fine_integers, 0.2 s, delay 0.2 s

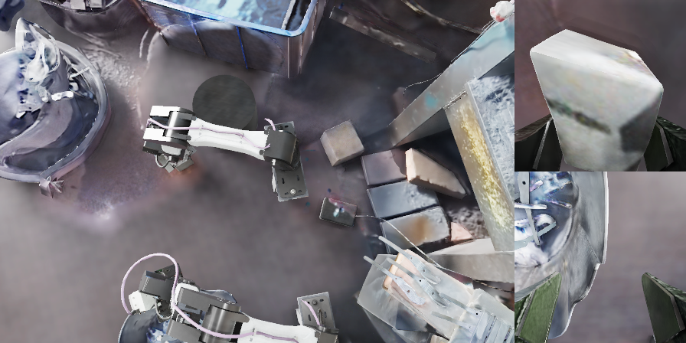R -385 -57 234, -43 -4 -90, -16 99 3, 87. L -340 392 39, -17 29 -94, 86 50 -1, 70. Camera -121 0 1571, 3 19 -98, 98 -18 0
-38451,-5686,23449,2277,-26803,35,8700,-34044,39195,3949,-14151,-24553,-2344,6978

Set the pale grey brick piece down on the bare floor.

-38459,-5673,22345,2316,-26621,112,8700,-33287,38955,3555,-14324,-24696,-2425,2903
